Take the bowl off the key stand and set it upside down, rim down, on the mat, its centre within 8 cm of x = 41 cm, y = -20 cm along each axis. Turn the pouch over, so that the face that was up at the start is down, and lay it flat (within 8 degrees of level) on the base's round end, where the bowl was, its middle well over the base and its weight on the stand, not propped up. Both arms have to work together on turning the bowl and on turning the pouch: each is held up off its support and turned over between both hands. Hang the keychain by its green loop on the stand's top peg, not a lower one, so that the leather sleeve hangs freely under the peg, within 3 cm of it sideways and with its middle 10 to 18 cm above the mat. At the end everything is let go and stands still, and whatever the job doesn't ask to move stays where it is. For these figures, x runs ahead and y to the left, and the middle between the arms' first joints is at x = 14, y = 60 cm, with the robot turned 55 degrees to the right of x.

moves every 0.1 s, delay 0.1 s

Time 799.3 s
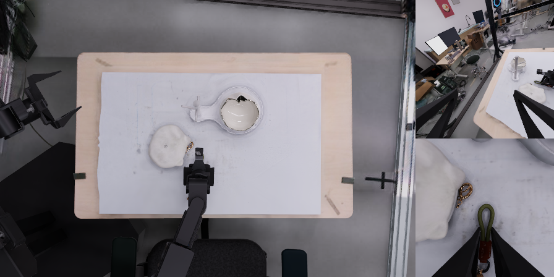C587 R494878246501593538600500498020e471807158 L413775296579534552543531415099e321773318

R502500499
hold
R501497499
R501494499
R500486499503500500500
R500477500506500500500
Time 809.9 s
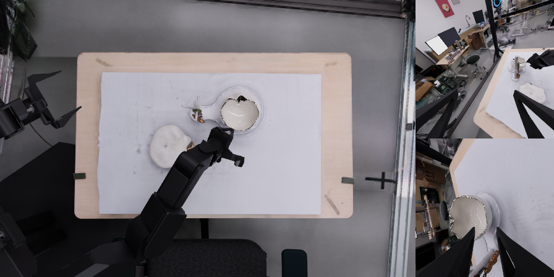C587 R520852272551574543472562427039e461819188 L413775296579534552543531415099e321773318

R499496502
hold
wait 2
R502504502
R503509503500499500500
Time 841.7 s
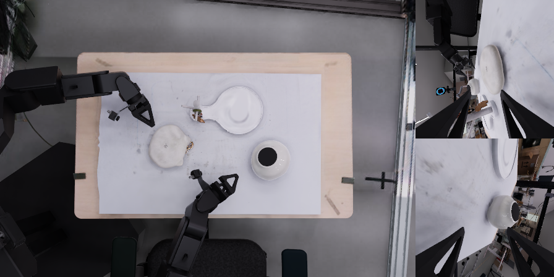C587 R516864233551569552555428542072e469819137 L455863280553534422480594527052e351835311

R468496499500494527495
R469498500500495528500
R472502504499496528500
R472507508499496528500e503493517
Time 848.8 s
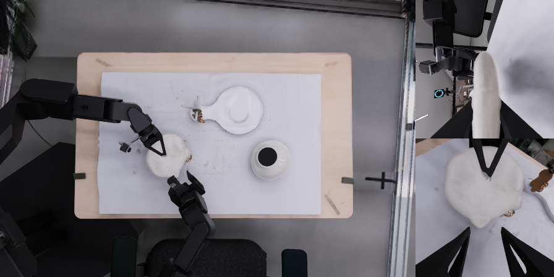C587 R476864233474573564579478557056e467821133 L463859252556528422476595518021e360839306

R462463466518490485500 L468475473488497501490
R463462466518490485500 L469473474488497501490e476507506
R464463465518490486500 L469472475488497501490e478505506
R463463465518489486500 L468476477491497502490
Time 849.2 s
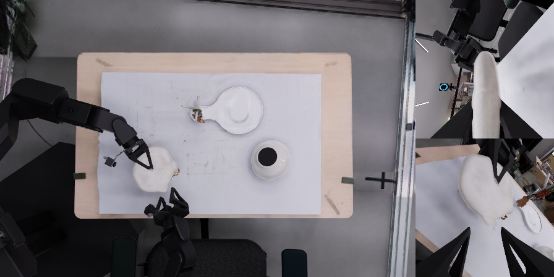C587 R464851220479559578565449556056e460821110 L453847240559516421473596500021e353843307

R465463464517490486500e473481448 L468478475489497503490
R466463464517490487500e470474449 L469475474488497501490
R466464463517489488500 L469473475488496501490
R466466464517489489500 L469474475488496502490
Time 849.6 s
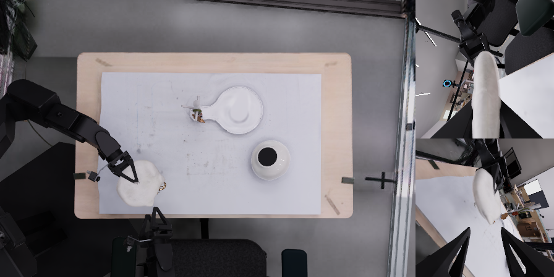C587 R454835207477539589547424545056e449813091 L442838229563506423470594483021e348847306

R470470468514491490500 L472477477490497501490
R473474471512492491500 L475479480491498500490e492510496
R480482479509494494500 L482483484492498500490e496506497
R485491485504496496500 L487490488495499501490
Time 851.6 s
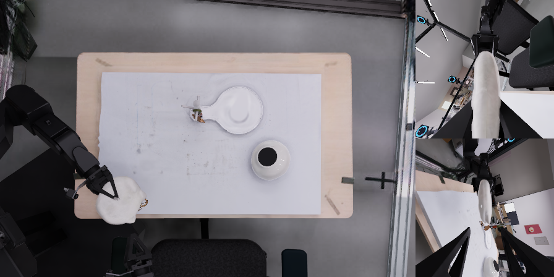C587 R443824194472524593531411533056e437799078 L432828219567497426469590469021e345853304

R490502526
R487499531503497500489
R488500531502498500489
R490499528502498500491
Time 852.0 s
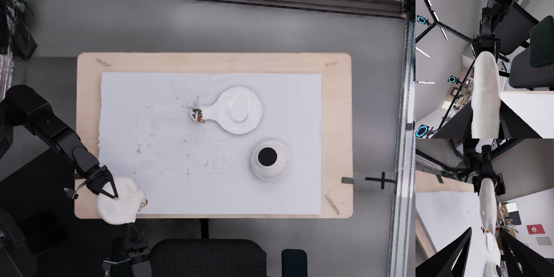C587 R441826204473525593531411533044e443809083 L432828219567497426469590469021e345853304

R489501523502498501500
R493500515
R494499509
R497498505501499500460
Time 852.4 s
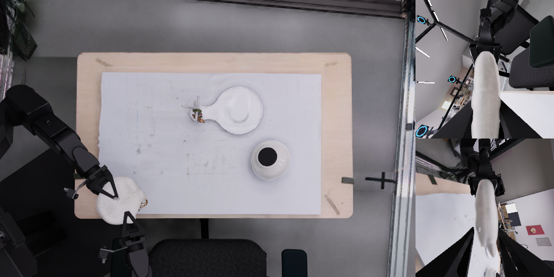C587 R438827210472524593531411532042e447816089 L432828219567497426469590469021e344853304

R498497504501499500460
R498498503501499500472
R498498503501499500481
R498498503500499500481
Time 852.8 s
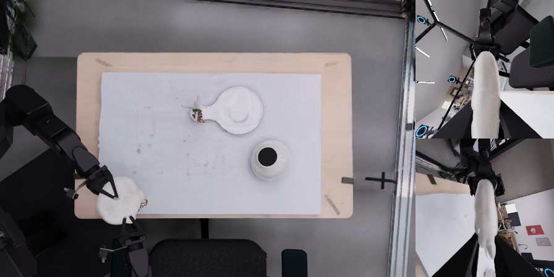C587 R438827210472523593531411532019e447817089 L432828219567497426469590469021e344853304

R498499503500499500481
R498499503
R498499502
R498499502
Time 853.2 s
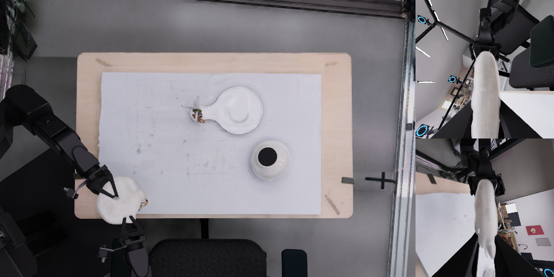C587 R438827211472524593531411532019e448817090 L432828220567497426469590468021e344853304

R498499502
R498499502
R498499502
R498499502
R498499502
R498500502499500503490 L500501502499501503490
R499501503497501505490 L500501504497501505490
R500501508494501510490 L501501508495500510490
R501501511492501514490 L501501511493500514490
R501501514491501517490 L502502514492501516490
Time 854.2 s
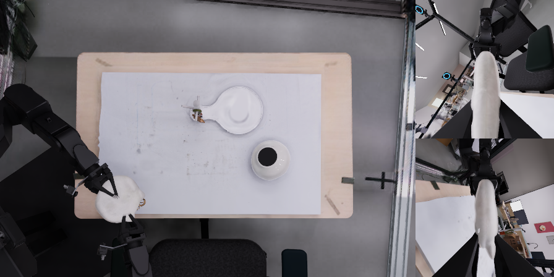C587 R437829213469529590546422542019e451818094 L430829222566500425453578459021e342851305

R501502515490501519490 L502502515490501518490
R502501516490502519490 L503502517491500518490
R502502517490502519490 L503503517491501519490
R502502516489502519490 L504503517491501518490
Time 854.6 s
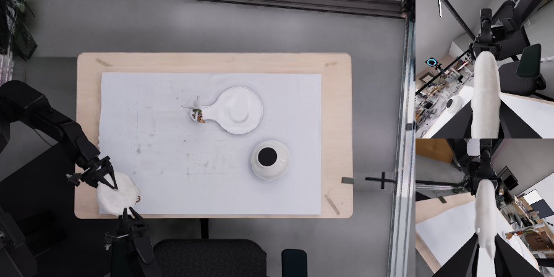C587 R436830218462534586567446551019e456819102 L430830227562505422432553449021e340848308

R503502517489502519490 L504504517490500518490
R502503516489501520490 L503506516490500519490e496482511
R502504516488501520490 L503506516490501520490e497480511
R502504517488502519490 L503507516492501519490
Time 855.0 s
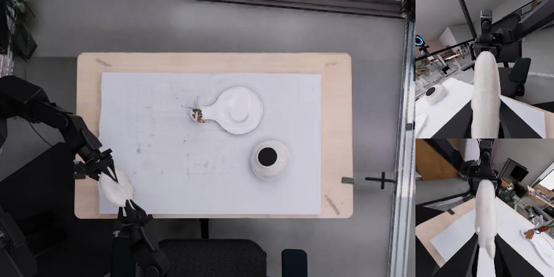C587 R436831224453536581579477557019e460819110 L429831233559508419420522444021e338844311

R502505517488502519490 L503508516491501519490
R501506516487502519490 L502509515490501520490
R501505517488501519490 L502508515490501519490
R501504516488501519490 L502508515490501519490
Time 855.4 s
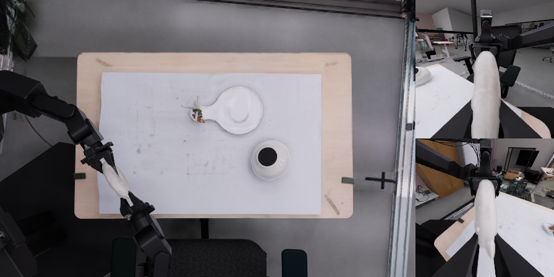C587 R435833229444536575582511556019e464819117 L429833238554509416417488445020e336839313

R502504516487502519490 L502509515490501519490
R502504516487502518490 L502508515490501518490
R501504517488502518490 L501508514490502519490
R500505517488502519490 L501509514490502519490
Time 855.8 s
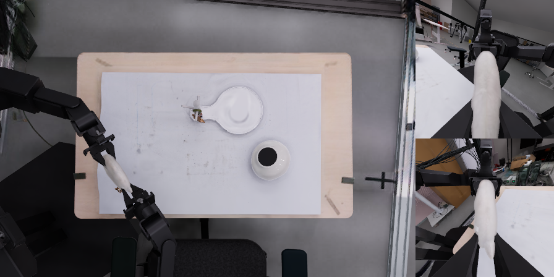C587 R435834234437534570577540550019e466819124 L429834243550507414422460452020e335837315

R501504516487501518490 L501509514490501519490
R501503515489501516490e505498519 L501509513491501517490
R501503514490501515490 L501507511492501514490
R502501511493501511490 L501506507495501510490
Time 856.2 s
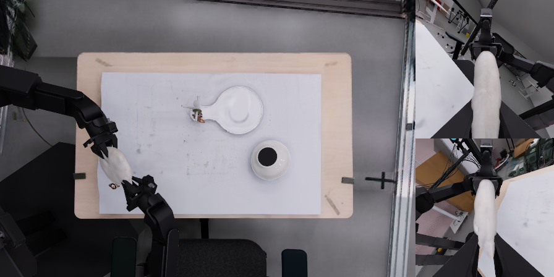C587 R434837239430529565564567538019e468819130 L428837249547504412436433463020e334835316

R502500508496501507490 L501505506498501507490
R502498505498501504490 L501503503499501504490
R502497504 L501502501
R501497503
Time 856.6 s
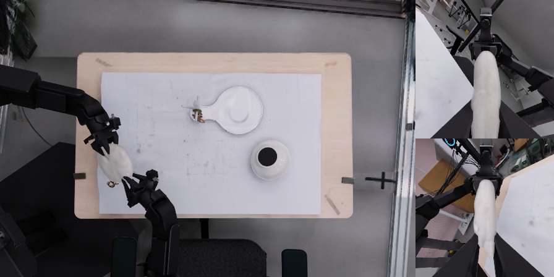C587 R434837240429528564561571536019e468819132 L428837250546504411439429465020e334834316

R501497503
R501497503
R501497503
R501496502
R501496502
R500497502
R500498501
R500498501
hold
L500502499501500500536
L500502499501500500536
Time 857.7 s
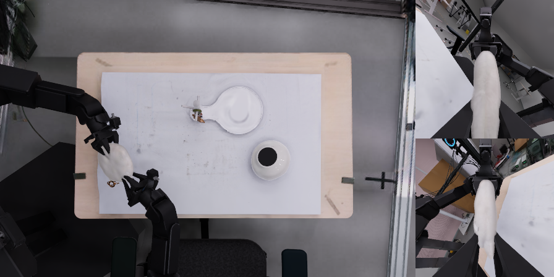C587 R434837241429527564560571536019e468819133 L429838250546505411439429465035e334834316

L500501499500500500531
R503502497 L500498500500500500510
R503503497
R502502498
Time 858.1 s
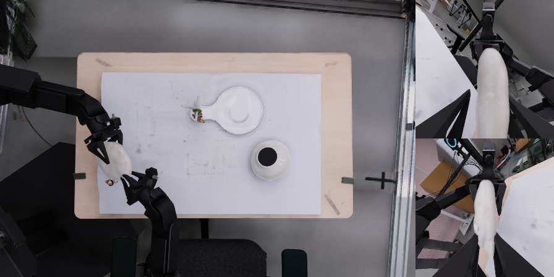C587 R434836241428527564560571537019e468819134 L429838250546505411439429465055e334834316

R502502498
R502503497 L498498505
R502505496498500500490 L496498511
R504502494 L491497520
R508500492 L488498531
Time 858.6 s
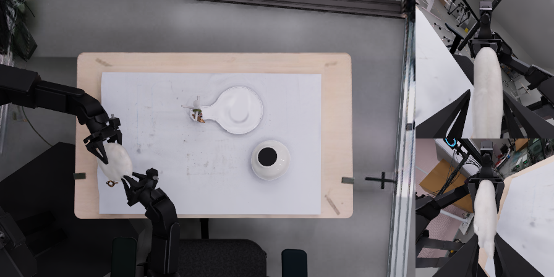C587 R434837240428528563560571536019e468819132 L426838251543505410438429466055e332833317

R519498490500504500490e496505486 L487498537501497499500
R530498490500507499490e495506483 L487497537501496497500e475497502
R544501494501514499490 L487494529504494493500e474499501
R553507497500518499490 L486493522506492489500
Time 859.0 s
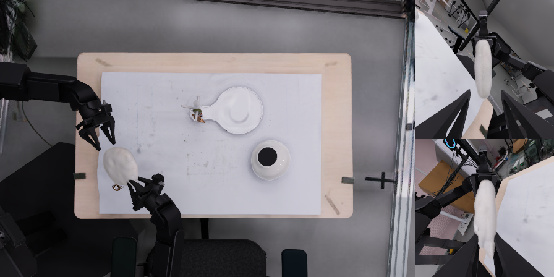C587 R446835237435528571564570531019e467819127 L421835264549505413435436460055e323830318

R561510500499521497490 L484493513510492486500
R565511502499523497490 L484487506511493484500
R564511506499524498490 L484485501511493483500
R564512507498524499490e498509500 L484485501511493482500
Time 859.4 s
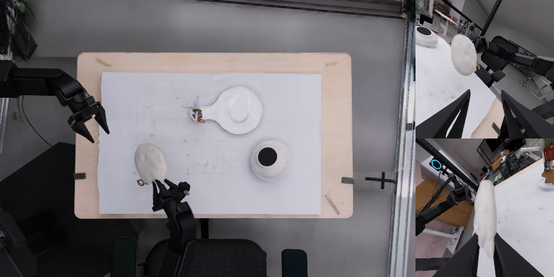C587 R466837239458530586573568512019e466819124 L418831268559507420429457444055e315829318

R560513513497523501490e500512509 L483487501510494484500
R558512520498524503490 L485489501509494486500
R551513529498523504490 L489492500506496491500
R550513531497522504490 L491495498504498495500
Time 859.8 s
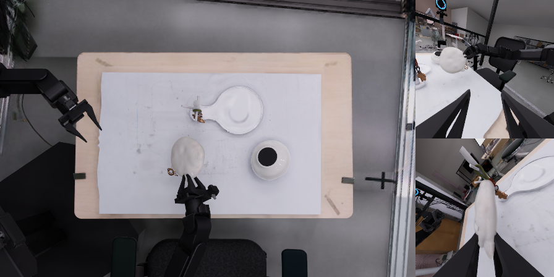C587 R490844245488534593570570483019e467821129 L413827268566504425428479434055e308828317

R551510532497522504490 L495498499502499497500
R552507533498523504490 L496500499
R545509538498522505490 L498502501
R540509542498522506490 L498501501
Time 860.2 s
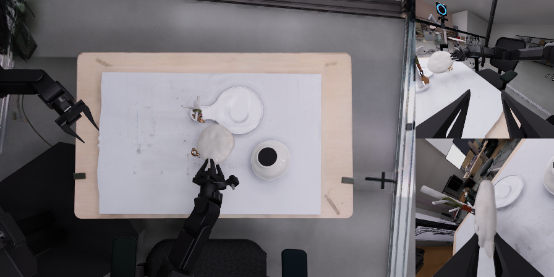C587 R509849257516539591555573459019e468823144 L412826268567504426428482433055e306828317

R532507550499520507490 L498501501
R528505553500519507490 L498501501
R523508546500517507490 L498502500
R520512537501515508490
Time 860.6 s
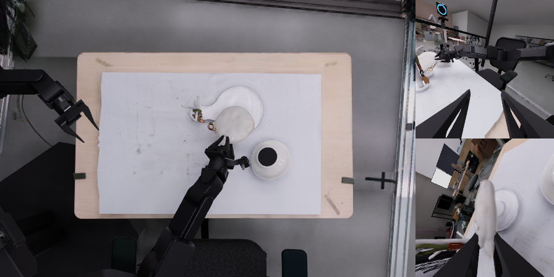C587 R519852276535542584537576446019e467823166 L412826268568504426428481433055e306828317

R517516522502511509490e488503541
R515519512502509509490
R510520507503507508490
R507524506502506508490
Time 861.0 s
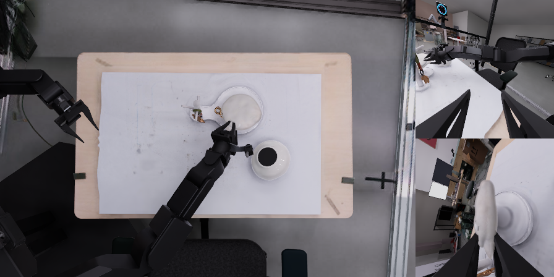C587 R525857283541543580522581445019e463823181 L412826268568504426428481433055e306828317

R504522508503504507490
R502521508502504507490
R502516505501503506490
R502511503501502504490
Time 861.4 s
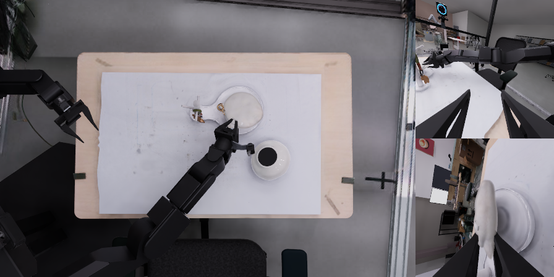C587 R526862286540543581515584448019e460823187 L412827268567504426428481433055e306828317

R501509501500502503490
R499508500
R499507499
R499506500
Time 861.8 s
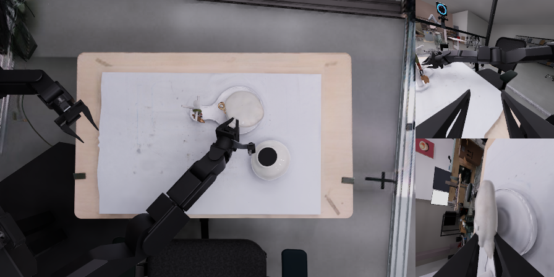C587 R526863286541543581513585449019e459822190 L412827268567504426428481433055e306828317

R499506500
R498507500
R499505500
R499503500
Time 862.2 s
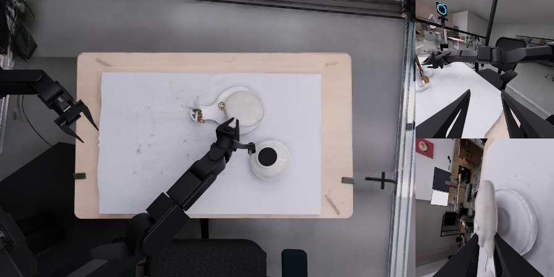C587 R527863286541543580512585448019e459822190 L412827268567504426428481433055e306828317

R499503500
R499503500
R499503500
R499503500
R499503500
R499503500
R499501500500500500514
R499499501500500500510
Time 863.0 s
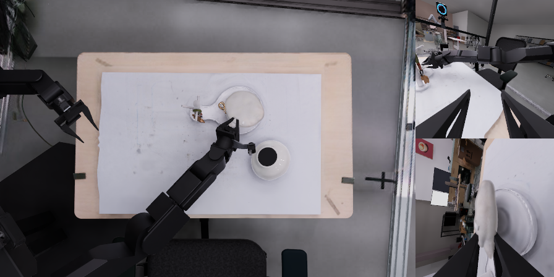C587 R527864286541544580511585448023e459822190 L412827268567504426428481433055e306828317

R499497502500500500521
R499490505501499499513
R499487506501499499512
R499486506501499498506
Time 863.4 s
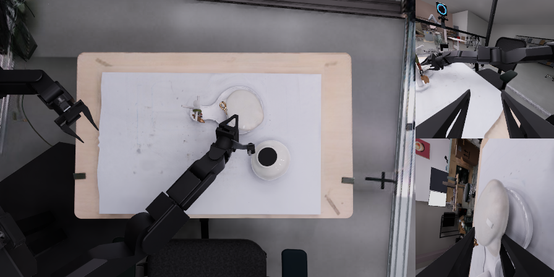C587 R526866286541546579509584446041e459823190 L412827268567504426428481433055e306828317

R498488503
R497489501502499498500
R495489499503498497500
R497498491502499498500e505518478
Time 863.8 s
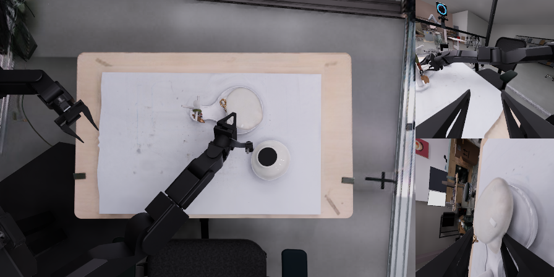C587 R524865286541546579510584446044e459826188 L412827268567504426428481433055e306828317

R497502487e504520477
R496499490503499499500
R495492492503498497500
R496490491502498497500
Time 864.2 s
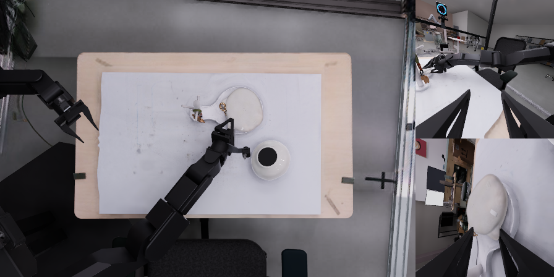C587 R522870282540547579510583446044e460831182 L412827268567504426428481433055e306828317

R495491488500498497500
R494492485499498497500
R492489482497496495500
R490486481495495493500
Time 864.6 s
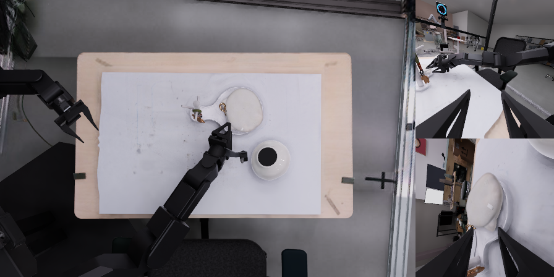C587 R520870277540549578511582443044e462833174 L412827268567504426428481433055e306828317

R488477482493492489500
R485468485491489486500
R484465487491488486500
R486463488492488485500
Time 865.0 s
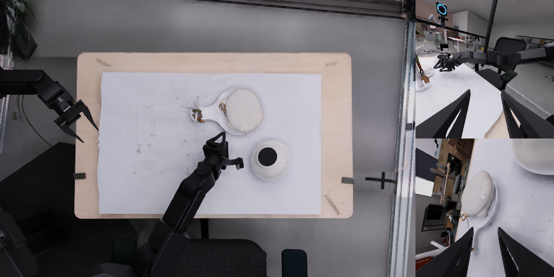C587 R515867268537556574525570433044e465832165 L412827268567504426428481433055e306828317

R491464493495490487500
R493472495497493491500
R496483498498496494500
R498486499500497495500
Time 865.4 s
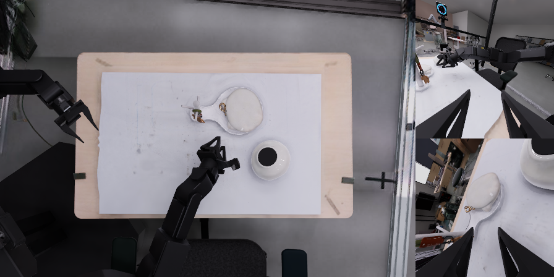C587 R512861266536558573537563432044e467827160 L412827268567504426428481433055e306828317

R500487500501498496500
R501487499501499497500
R501487499501499497500
R501487500501499497500
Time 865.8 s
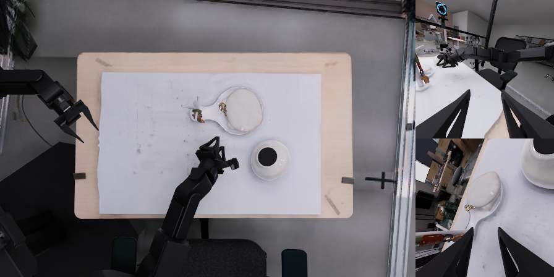C587 R512860266536558573537563432044e467827160 L412827268567504426428481433055e306828317

R501489500501499497500
R501494500
hold
hold
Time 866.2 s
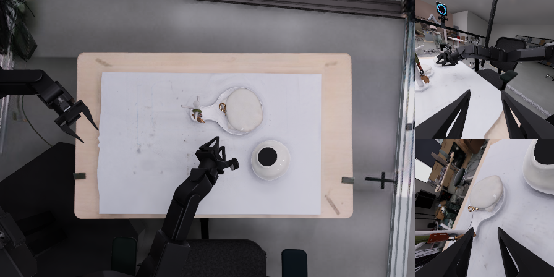C587 R512858266537556574539562433044e467826159 L412827268567504426428481433055e306828317

hold
hold
hold
hold
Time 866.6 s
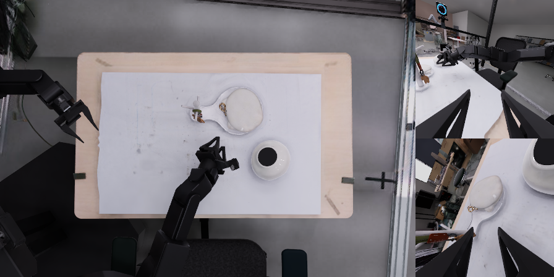C587 R512858266537556574539562433044e467826159 L412827268567504426428481433055e306828317

hold
hold
hold
hold
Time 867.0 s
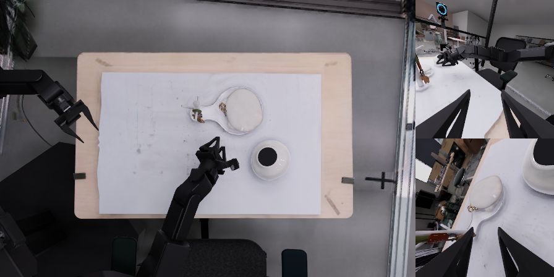C587 R512858266537556574540562433044e467826159 L412827268567504426428481433055e306828317

hold
hold
hold
hold
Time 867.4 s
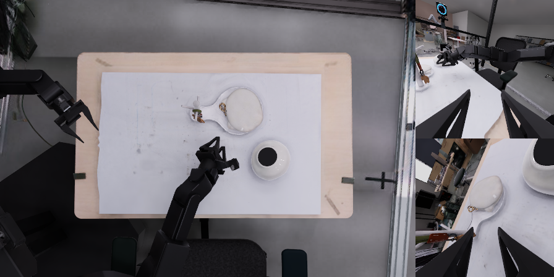C587 R512858266537556574540562433044e467826159 L412827268567504426428481433055e306828317

done
